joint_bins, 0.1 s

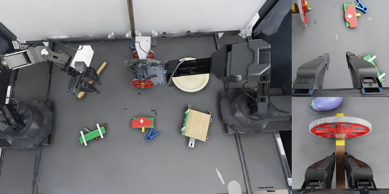R joints -15 29 4 -43 58 104, 238 -39 60, 59 -4 -81, -8 -100 -1, 14. L joints 34 -15 39 -44 52 65, 92 134 179, -26 -59 -77, -97 18 19, 29. Camera -162 -30 810, 31 -1 -95, -6 -100 -1

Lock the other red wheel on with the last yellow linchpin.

128 129 128 128 128 129 0 128 128 128 128 128 128 121
